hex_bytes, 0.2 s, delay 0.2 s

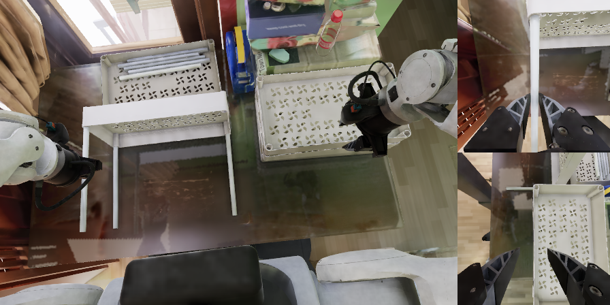R 235 663 220, -26 97 -2, -9 0 100, 47. L -360 701 139, 0 100 4, 100 0 6, 12. Camera 892, -4 96 26, 100 4 0

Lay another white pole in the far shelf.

80080080080080080064B7E27FE7FA800800800FFF
